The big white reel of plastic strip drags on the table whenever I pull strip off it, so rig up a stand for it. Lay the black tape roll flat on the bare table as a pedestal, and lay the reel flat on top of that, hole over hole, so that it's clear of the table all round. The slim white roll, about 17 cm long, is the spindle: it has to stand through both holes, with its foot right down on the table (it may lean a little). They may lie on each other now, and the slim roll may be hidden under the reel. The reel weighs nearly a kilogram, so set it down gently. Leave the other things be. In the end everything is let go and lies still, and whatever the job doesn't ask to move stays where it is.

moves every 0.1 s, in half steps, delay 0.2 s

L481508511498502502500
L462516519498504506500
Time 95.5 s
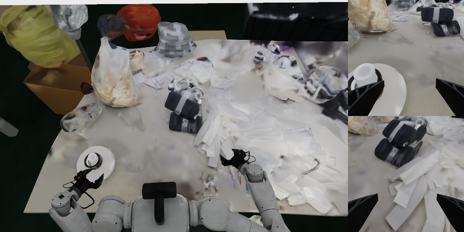C558 R590799366464558573590503543089e610733245 L392797332531555577593497464090e424781231

L429526537495508510500e409476515
L406536551495512514500e382462525
L398540550491514515500
L404536551491512513500
L427524540495508510500
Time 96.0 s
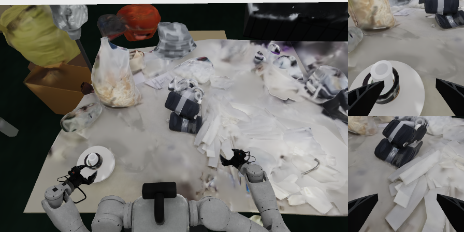C558 R590799366464558573590503543089e610733245 L375804341532561572590503457090e409776236

L450516530497504508500e442460522
L475508514e464468501
L492506499
L500504498
hold
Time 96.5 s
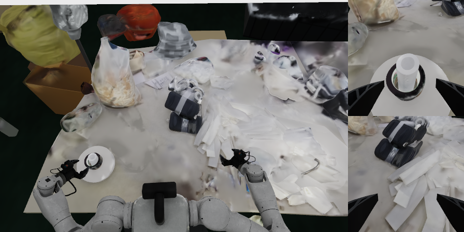C558 R590799366464558573590503543089e610733245 L364808348531565570588508453090e395770243

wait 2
L503516512
L508528527502500502500
L515540543504502504500
L518546552506502504500
L519542546e500510524
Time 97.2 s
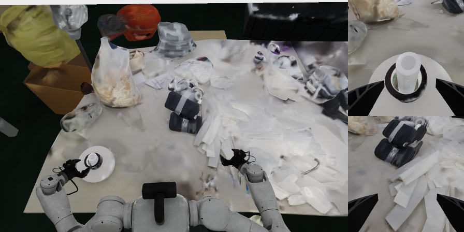C558 R590799366464558573590503543089e610733245 L365813352530565570588510453090e395771245

L515532537e498506522
L513526533
L513526535
L513524533
L512522531
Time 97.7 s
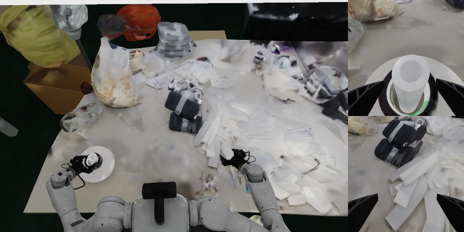C558 R590799366464558573590503543089e610733245 L368822362530564571588511453090e395773251

L507512519502500500460
L503502508502500500460
L500500502500500500460
L500500500500500502460
L500500500500500502460
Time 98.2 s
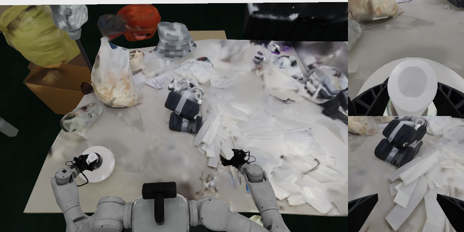C558 R590799366464558573590503543089e610733245 L370825365530564571588511453053e396775254

L500500500500500500460
L500500500500500500460
L500500500500500500460
hold
hold
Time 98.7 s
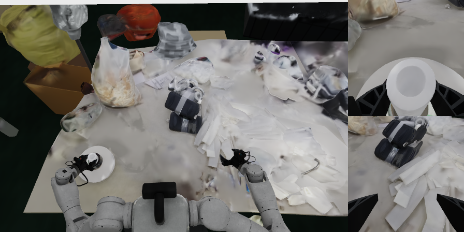C558 R590799366464558573590503543089e610733245 L370825365530564571587512453052e395774254

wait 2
L502474500
L502450500
L502418504
L502402502
L502392502
L500394502
L498404498502504506490
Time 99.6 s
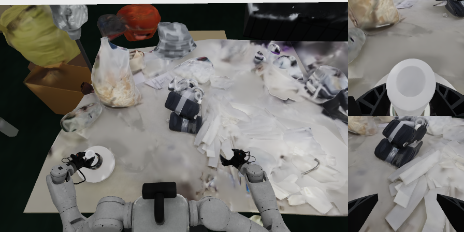C558 R590799366464558573590503543089e610733245 L371807365530564571588510453052e393771252

L496412494501508510490
L479450466498528530490
L460482441494544552490
L444516421489552563490e461424457
L444530415487558565490e471426454
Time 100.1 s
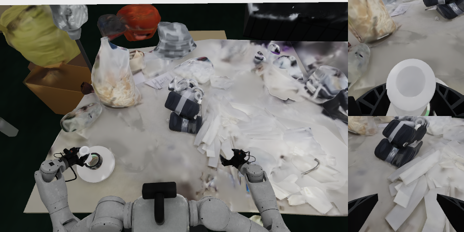C558 R590799366464558573590503543089e610733245 L367791359529571565574527438052e386762248

L445550409485558567490
L445560411487556567490
L448570414489556565490e514474443
L448578414489556563490e523482440
L453592410485556561490
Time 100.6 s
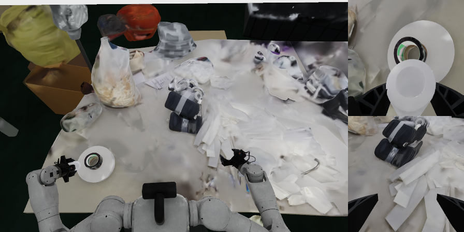C558 R590799366464558573590503543089e610733245 L352802339508588548507547412052e385752237

L456596414487554559490
L460602421490552557490
L462608421490550555490
L464612423490552555490e519468455
L464620419488554555490e501450466
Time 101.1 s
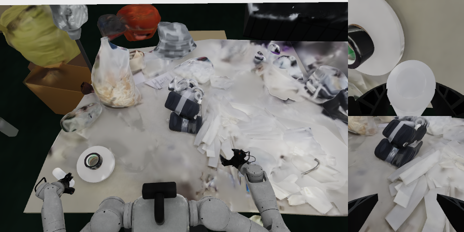C558 R590799366464558573590503543089e610733245 L339824320479588542446526420052e392752225

L478604424485544541490e493460481
L491574441486528525490
L491528481497512512490
L498510494
hold
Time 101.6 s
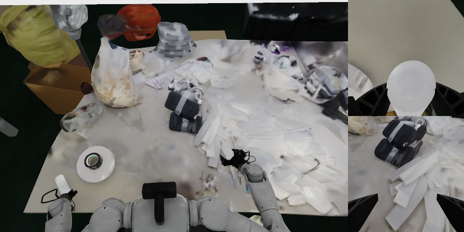C558 R590799366464558573590503543089e610733245 L333843307465582545421500439052e394747220

hold
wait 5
L500514500
L500530500498500500490
L500530500
L500520504
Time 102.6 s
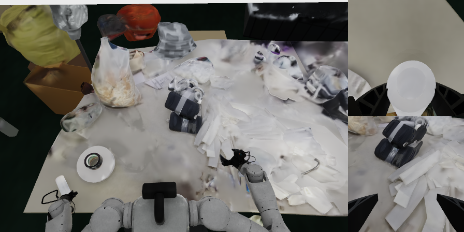C558 R590799366464558573590503543089e610733245 L333846307466583545421500439052e393748221

L500514504
L500514504
L500514504
L500514502
L502508502500500498539
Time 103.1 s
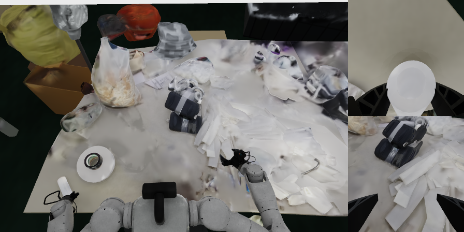C558 R590799366464558573590503543089e610733245 L333850307465583544421500439052e393750223

L500502504500500500539
L500500504500500500532
L500500500500500500513
hold
hold
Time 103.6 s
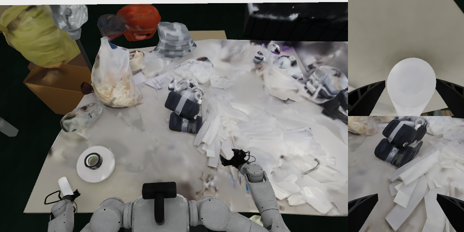C558 R590799366464558573590503543089e610733245 L333851307466583545421500439088e393750223

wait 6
L507480492
L511460485
L517440483498498500500
L521430482
L540434529498488494490
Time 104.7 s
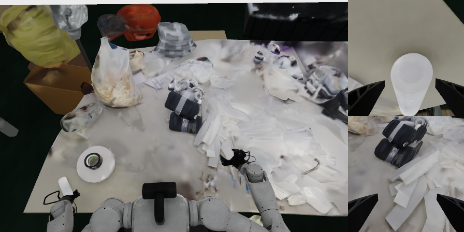C558 R590799366464558573590503543089e610733245 L335845305466583544421500439089e394749221

L553448566495478488490
L567444614499478486483
L567440624501476488488
L572442630501476486483
L572442630499476486488e447536610
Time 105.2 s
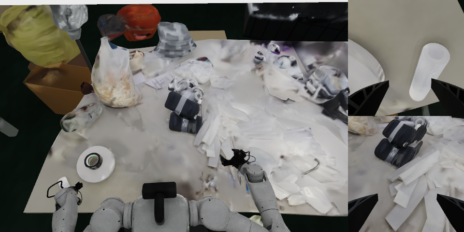C558 R590799366464558573590503543089e610733245 L347832318466589532434502425070e394753226

L565440623499478488485e435506615
L560444611497480490490
L542458583499486492490
L527466564500492496495e459464567
L512482531e471464534
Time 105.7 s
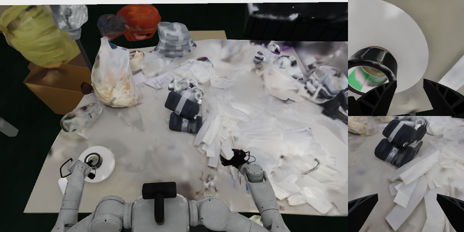C558 R590799366464558573590503543089e610733245 L363821344471593522452506413049e384759248

L497488512
hold
hold
hold
L494520506502500498500
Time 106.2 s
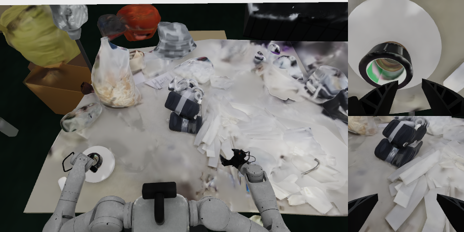C558 R590799366464558573590503543089e610733245 L365818347471593521454506412047e380755255

L487542511502500496500
L483552509e493490510
L485550511502498498500e491490513
L481546511
L485546509
L489542511
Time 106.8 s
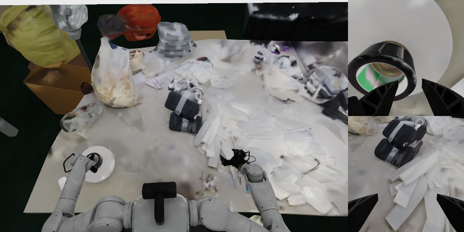C558 R590799366464558573590503543089e610733245 L361830350473594523454508412047e379755257

L491538511
L493522508500500498460
L498506504500500498460
L500498502500500500466
L500500502500500500483
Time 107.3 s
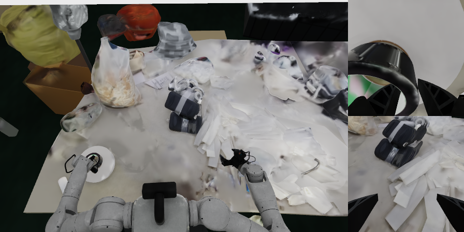C558 R590799366464558573590503543089e610733245 L359837352474594523454509412018e381758259

L500500500500500500483
L500500500500500500483
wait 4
L500478500
L500454500
L512428507500502502490
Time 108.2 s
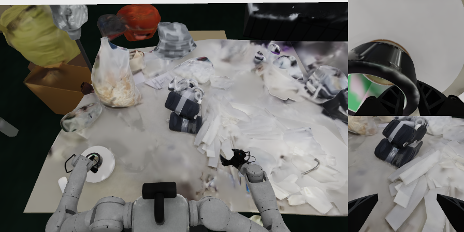C558 R590799366464558573590503543089e610733245 L359836351474594522455508411018e380757260

L523420510
L565428519498502502490
L594438523e485478539
L622466535500504502490e494494556
L618484535498504506490
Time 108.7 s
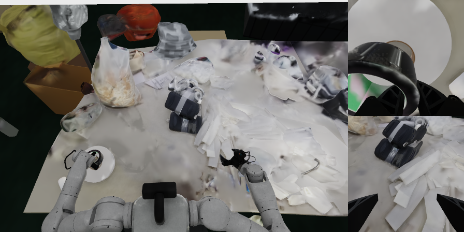C558 R590799366464558573590503543089e610733245 L372821353474595519455506411017e379754263

L630510536
L635520541502502498490e509498591
L624536534500502502490e509486597
L608542536500504504490
L598554536
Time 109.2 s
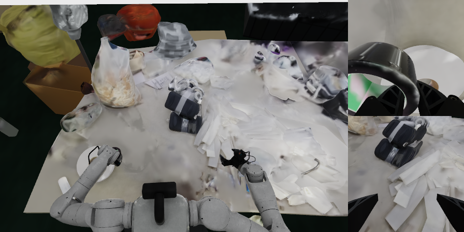C558 R590799366464558573590503543089e610733245 L402826358471594516455501411017e382758280

L590564529500502502490e551536566
L567554515e538522551
L545536516
L519514514
L508504505
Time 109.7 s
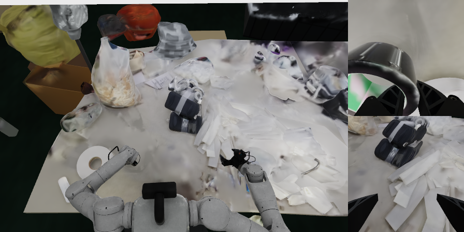C558 R590799366464558573590503543089e610733245 L420839364470594516453500411017e389762294

hold
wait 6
L502514500498500496490
L506530498499500490490
L504530494499500492490
L503524492e494490504
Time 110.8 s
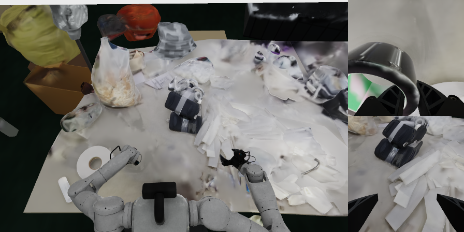C558 R590799366464558573590503543089e610733245 L422842365473595516453502412018e391763295

L500518496e495486510
L498514500
L500514502
L502516498
L502510496500500500529
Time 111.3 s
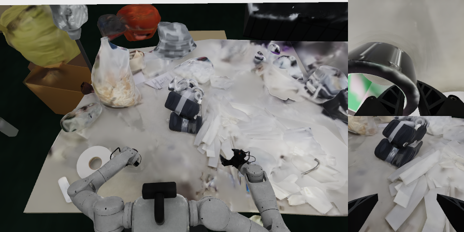C558 R590799366464558573590503543089e610733245 L422847364474595516454502411018e390762296

L502506496500500500529e498492506
L502504496500500500524e496492506
L500502498500500500506
hold
L502502496
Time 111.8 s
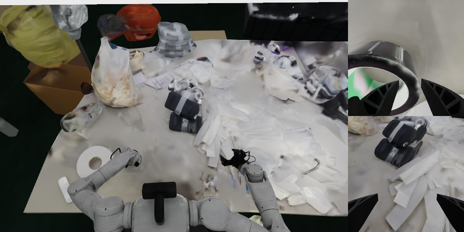C558 R590799366464558573590503543089e610733245 L422848364474595516454503411045e390762296

L502502496
L502502496
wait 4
L502478498
L504456498
L490440499498502498500
L474436498
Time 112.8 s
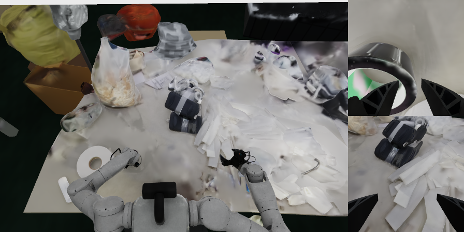C558 R590799366464558573590503543089e610733245 L423844363474595515454501411045e388759295

L423456488494506496511e450438472
L387476477488512493511e441428453
L354482473486510497514
L356482473486508495509
L356486471486506495513
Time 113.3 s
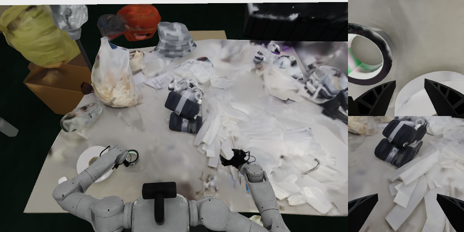C558 R590799366464558573590503543089e610733245 L405835358481598509446497416058e379748288

L356486471486508495510
L360486469487508493514
L360484469487508493509
L368484474488508495512
L377484476488506495508
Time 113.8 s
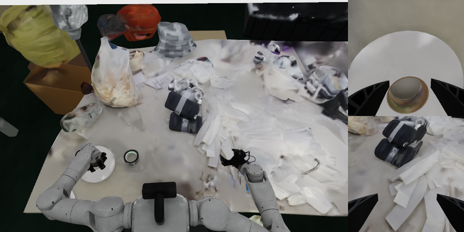C558 R590799366464558573590503543089e610733245 L371833350489599497436491424078e373737280

L409488485492504495508
L436492493496502498500
L474496500
L492496503
L502498506
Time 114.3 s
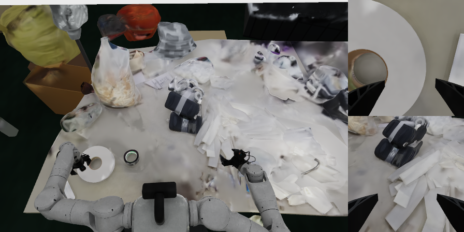C558 R590799366464558573590503543089e610733245 L351831345492599490433487427089e373735279

L500498504
L500498504
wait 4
L502518502
L504538502
L508554499498498500500
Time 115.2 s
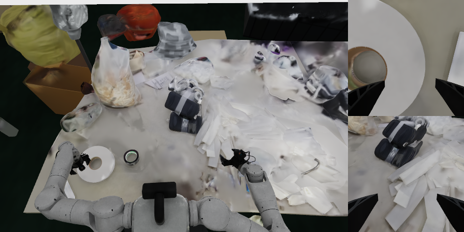C558 R590799366464558573590503543089e610733245 L351831346492599491433488427089e373737280

L508560497
L504546496
L501532492
L495518490
L495514488
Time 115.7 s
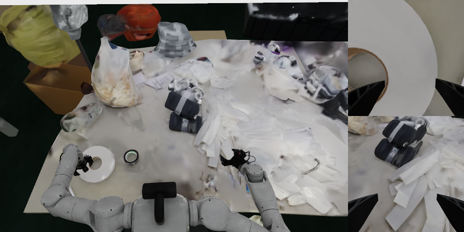C558 R590799366464558573590503543089e610733245 L352842347492599491433488427089e375741283

L497514492506500494500
L496516494513500489500
L493516489513500487500
L495518490513500487500
L497524492509498493500
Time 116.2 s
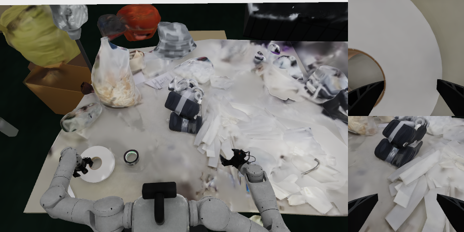C558 R590799366464558573590503543089e610733245 L352846346499600499432499426089e374741281

L497528492
L502532498
L504534498
L504522498500500498460
L502510496500500498460
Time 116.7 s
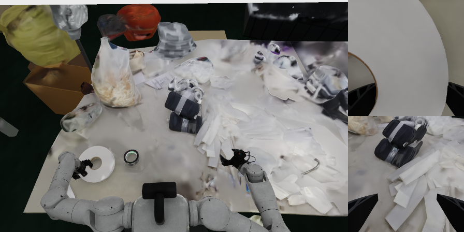C558 R590799366464558573590503543089e610733245 L352852346502600503433504426089e375743281

L498504496500500500460
L498504496498500500460
L498504496498500500460
L498504496
L498504496
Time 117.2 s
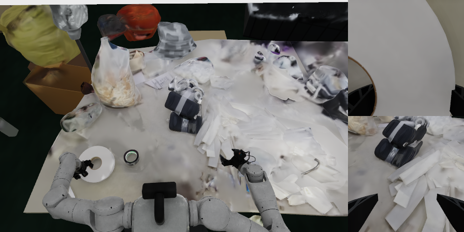C558 R590799366464558573590503543089e610733245 L352852346504600503433505426084e375743281

L498504496
L498504496
L498504496
L498504496
L498504496
L498504496
L498504496
L498504496
L498504496
L498504496
L498504496
L498484496
L498464496
L496440500
L495426508
L501422516
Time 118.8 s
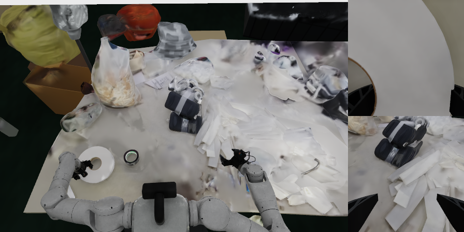C558 R590799366464558573590503543089e610733245 L352848343503600500433502426083e374741280

L505426514
L533446519
L556460524
L586476527506502498490
L598484530506502498490
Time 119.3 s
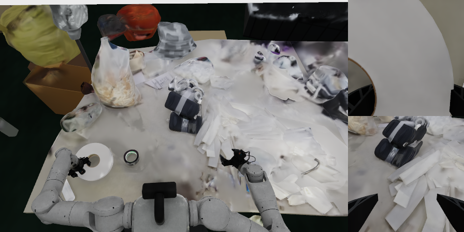C558 R590799366464558573590503543089e610733245 L358835345502600500433502426083e372734276

L602488528
L604490528
L608488532504502496490
L608488532504502494490
L608488532504502496490
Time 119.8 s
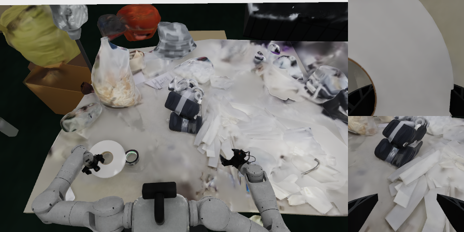C558 R590799366464558573590503543089e610733245 L382833350502600501433502426083e372735277

L606486532e514540523
L608486532506502496490e518546525
L608490530506500494490
L583496518
L563492519
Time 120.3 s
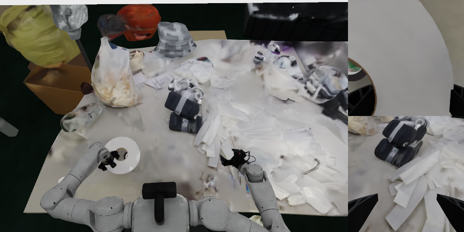C558 R590799366464558573590503543089e610733245 L406832355503600503433504425083e375743282

L531490516
L515492511
L505492508
L503492508
L503492508
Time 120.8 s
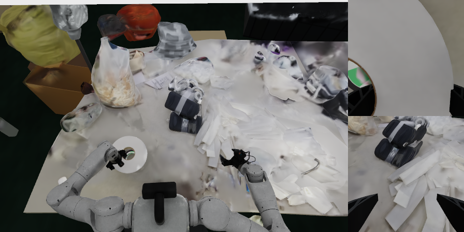C558 R590799366464558573590503543089e610733245 L414832357504600503433505426083e377747285

L503492508
L502494506
L502496506
L500496504
hold
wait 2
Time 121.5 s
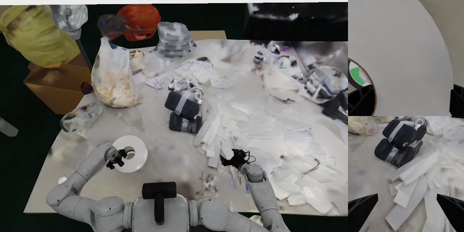C558 R590799366464558573590503543089e610733245 L414831358504600504433506426083e378747286

hold
L506512498
L514524499
L512528495
L507526492
L500520494
L500520494
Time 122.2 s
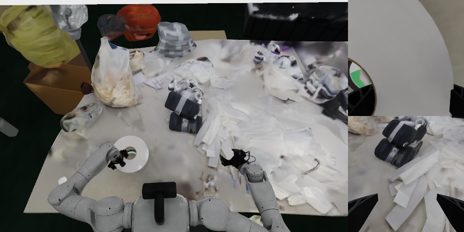C558 R590799366464558573590503543089e610733245 L416835358504600505433507426083e378748286

L500520494
L500520494
L500514494
L500510494e500494506
L500506496498500500514e498492506
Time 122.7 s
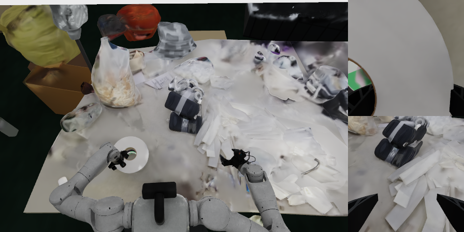C558 R590799366464558573590503543089e610733245 L416838358504600505433507426083e379749287

L498504496498500502507
L498504496498500502506
L497510488
L499510490
L499508492
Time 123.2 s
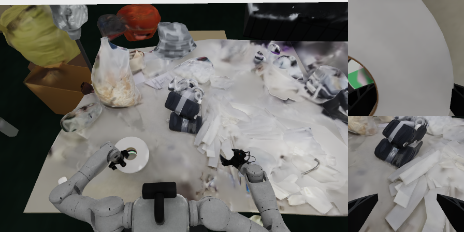C558 R590799366464558573590503543089e610733245 L416837359505600506433507426089e379748287

L498504496
hold
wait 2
L498482498
L498466498
L496450502
